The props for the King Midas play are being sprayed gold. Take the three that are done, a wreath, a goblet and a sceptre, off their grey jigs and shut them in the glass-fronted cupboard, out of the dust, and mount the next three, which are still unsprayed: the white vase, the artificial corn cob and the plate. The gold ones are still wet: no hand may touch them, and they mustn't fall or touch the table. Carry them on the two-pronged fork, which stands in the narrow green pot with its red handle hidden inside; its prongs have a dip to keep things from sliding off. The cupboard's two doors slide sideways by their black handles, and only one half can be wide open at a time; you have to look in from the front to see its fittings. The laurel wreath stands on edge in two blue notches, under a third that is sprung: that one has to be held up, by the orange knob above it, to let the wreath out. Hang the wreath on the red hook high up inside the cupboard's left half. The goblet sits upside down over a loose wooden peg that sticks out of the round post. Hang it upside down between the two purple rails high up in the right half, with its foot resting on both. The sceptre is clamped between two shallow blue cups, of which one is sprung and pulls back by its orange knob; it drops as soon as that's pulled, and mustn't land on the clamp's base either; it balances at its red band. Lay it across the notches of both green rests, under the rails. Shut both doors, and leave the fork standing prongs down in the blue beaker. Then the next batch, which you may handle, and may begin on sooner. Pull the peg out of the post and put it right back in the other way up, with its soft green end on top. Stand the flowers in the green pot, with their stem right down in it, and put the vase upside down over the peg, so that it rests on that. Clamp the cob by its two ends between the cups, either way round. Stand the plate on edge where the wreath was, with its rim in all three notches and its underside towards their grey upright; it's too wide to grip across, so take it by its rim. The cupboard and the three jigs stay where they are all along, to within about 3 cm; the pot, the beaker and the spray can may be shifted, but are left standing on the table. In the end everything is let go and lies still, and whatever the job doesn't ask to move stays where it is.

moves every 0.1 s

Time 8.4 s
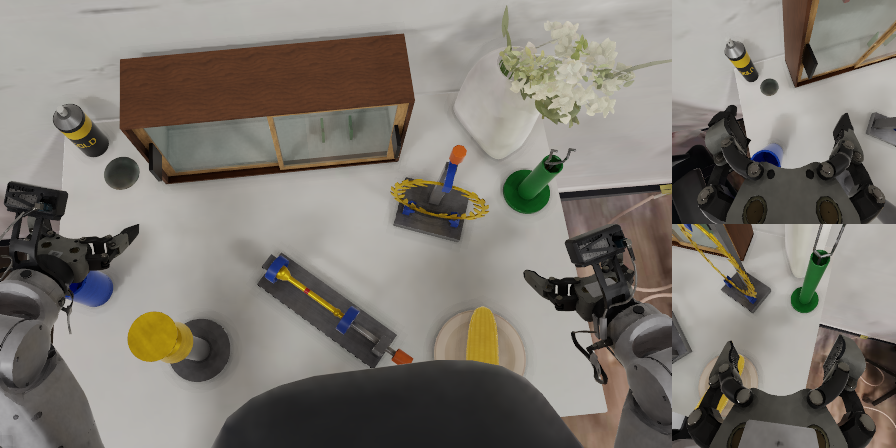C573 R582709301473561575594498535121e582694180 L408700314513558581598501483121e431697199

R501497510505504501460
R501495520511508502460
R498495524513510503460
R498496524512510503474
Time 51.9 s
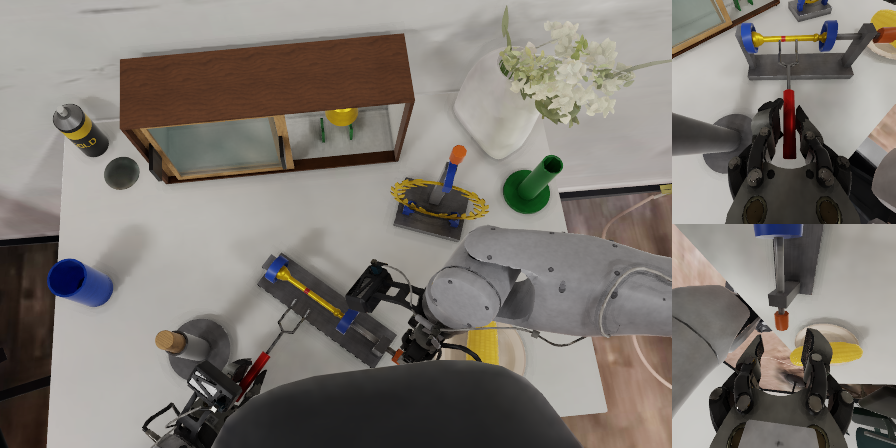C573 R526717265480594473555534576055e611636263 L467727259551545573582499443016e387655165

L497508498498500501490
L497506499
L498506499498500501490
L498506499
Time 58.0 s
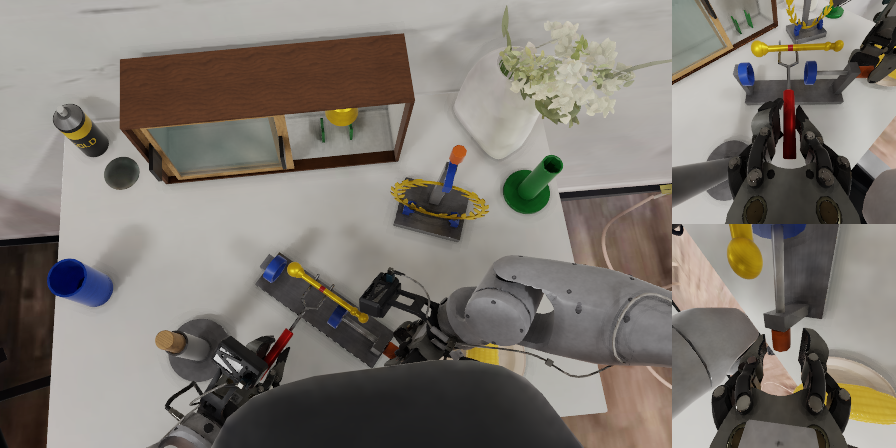C573 R520729262452584476551550570046e619644254 L476718267551544574582500443016e391664166

R497499501500499501508
R497499501
R497498500
R497498500
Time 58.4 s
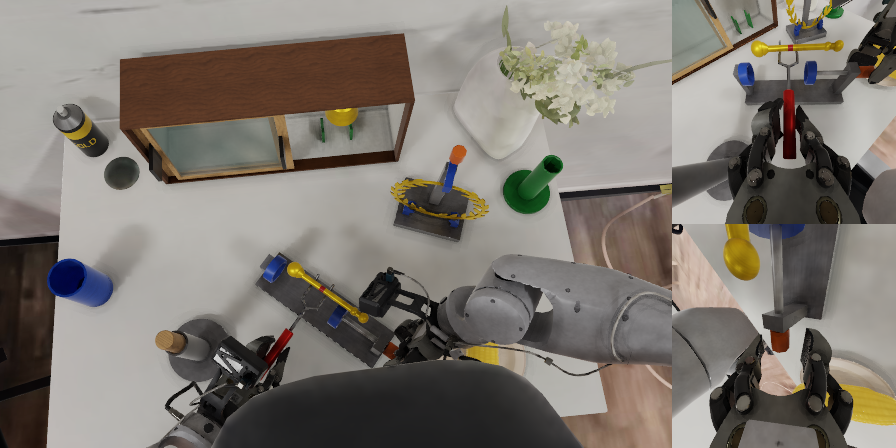C573 R520729263452584475551550570054e619645254 L476718267551544574582500443016e391664166

R497498500
R497498500
R497498500
R497498500
R498498500
R498498501
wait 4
R507487505 L503497509500498500490
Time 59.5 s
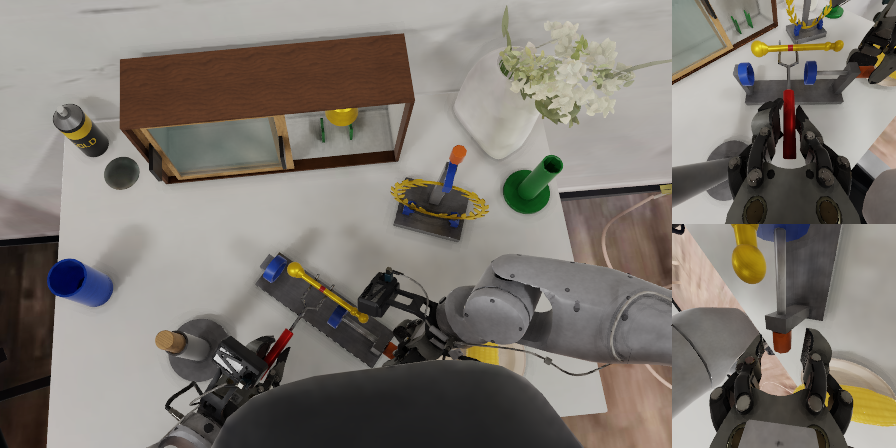C573 R520728262451584475550550571054e619644254 L476718267551544574583500443016e392665167

R514475509 L506494518499495501490
R518469515502501500500 L507490524499494501490
R516472522504501499500 L509488525499494500490
R513475527506501498500 L508489525499494500490
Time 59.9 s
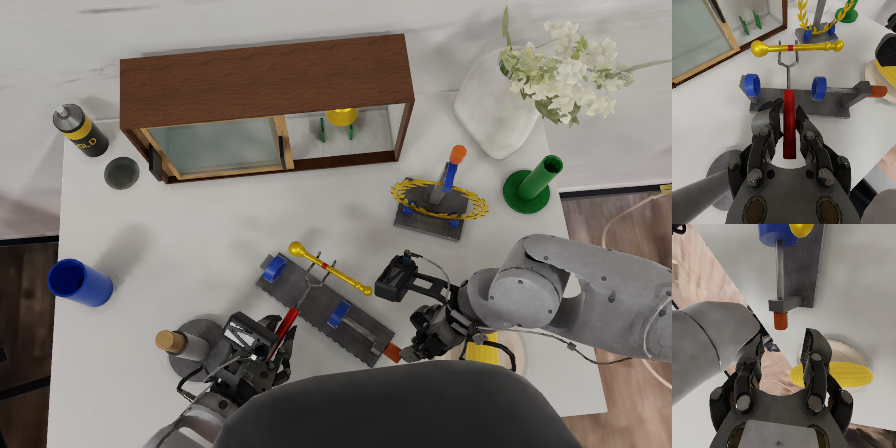C573 R525719267452584476550549571054e623640250 L479716275545547576586499449016e397672169

R511476530507501497500 L509489525499494500490
R511476531507501497500 L509490524500494500490
R510477533507501497500e501497499 L509490524500494500490
R510477533507501497500e500498500 L508492523499494501490
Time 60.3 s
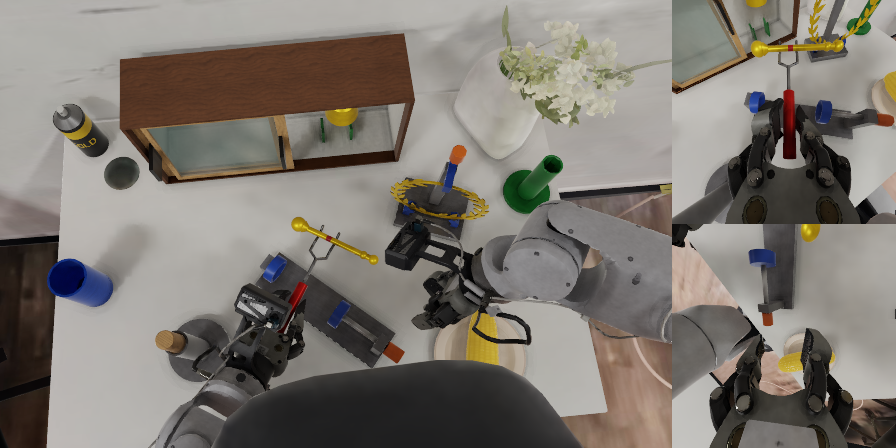C573 R529710278456588484552540575054e623636250 L482713284539548579590499457016e405682174

R506486520504501499500 L505493516499496500490
R506486519504501499500 L505493516499496500490
R509483524505500497500 L505494519498495501490
R510477532507500497500 L508491524499494501490
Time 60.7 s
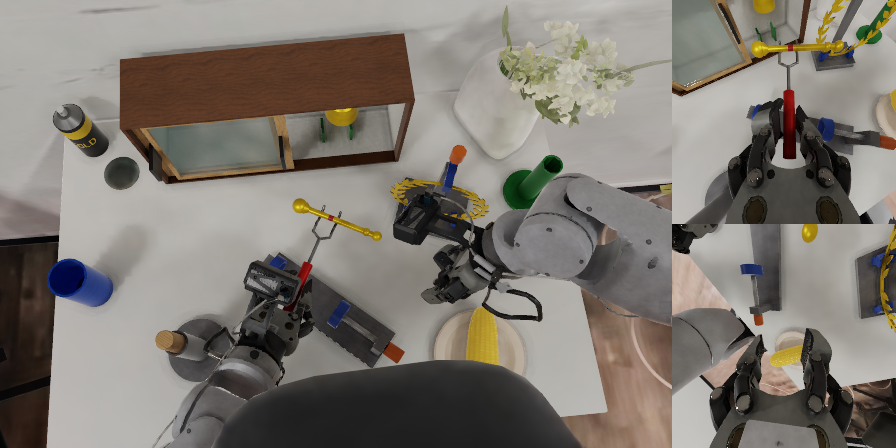C573 R533702289459591491554533578054e623635250 L485710292532551580593499464016e413689181

R505485521505500498500 L505493515500496500490e518511511
R505485521505501498500 L506493515500497500490e518510511
R508482524505500497500 L505495519499495501490
R510477532507500497500 L507491524499494500490
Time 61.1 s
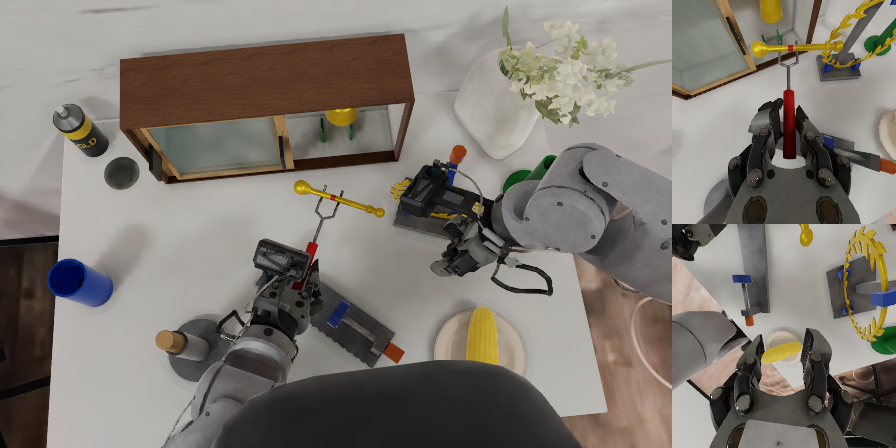C573 R535697296461592496555527579054e622632252 L487708298528552581595499468016e420693187

R506485521505500499500 L505494515499496500490
R506486520505501499500 L505494515499496500490
R508483524505501497500 L506495518498495501490
R510477531507501497500 L508491522499494501490
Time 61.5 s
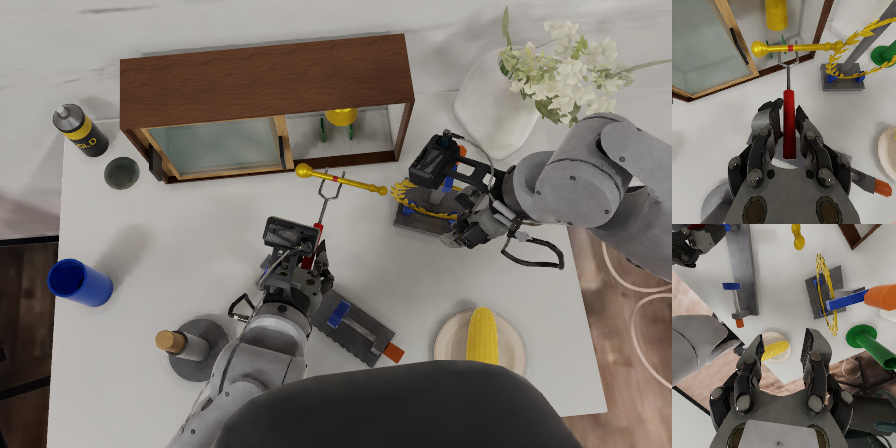C573 R539689307464593504556518581054e621630254 L489706306521554581597499476016e428696195

R505484520505500498500 L505494514500496500490
R506487521504500498500 L505499511500497500490
R508486527505500497500 L505503513499495501490
R509482533507501497500 L507502515498494501490
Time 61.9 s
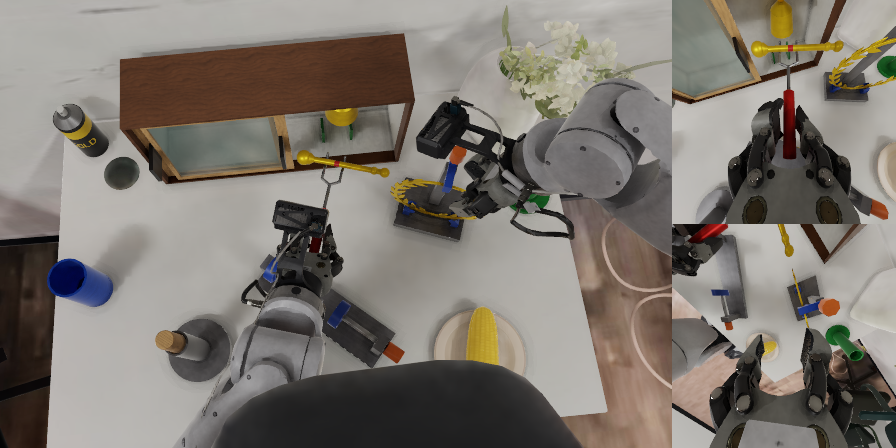C573 R542683317468594511557510582054e619627256 L492706311516555582598499482016e434697201

R508488534507500497500 L508505511498495500490
R507494536507500497500 L507510508499496500490
R507498537506501497500e488491512 L506514506499496501490
R504499522503500498500e492490507 L503508503499497501490
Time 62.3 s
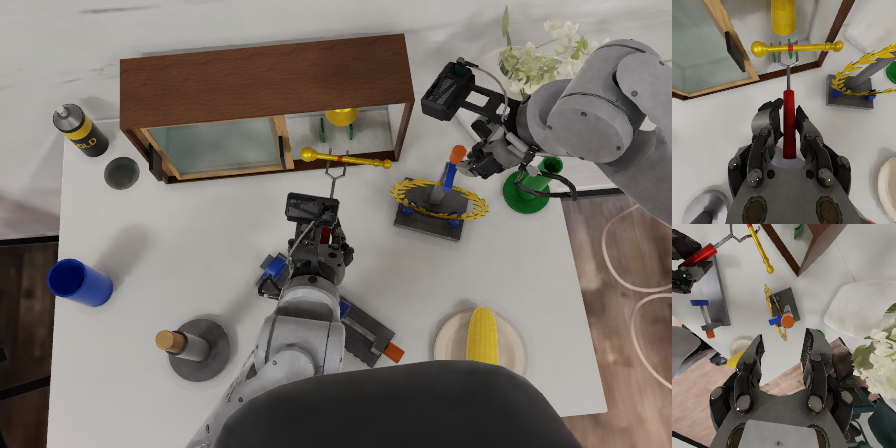C573 R544681329470594518557502582054e615625260 L494709314511557582599500487016e439698204

R503500508 L505513500499497500490
L505520498499496500490
L506524496498496501490
L504519496499497501490
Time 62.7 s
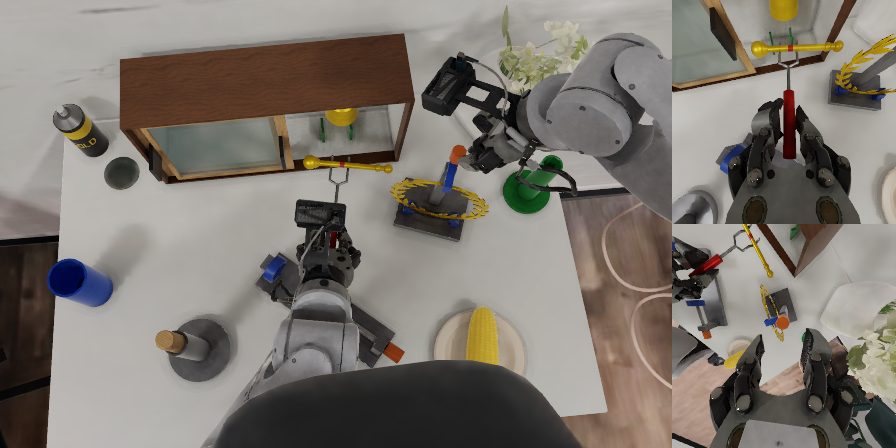C573 R544681331472594519557500582054e614624260 L497716314507558581600500492015e442698203

L503515497499498500490
Re499491499 L502513497
Re499490499 L502510498499498500490
L501508498e507500495
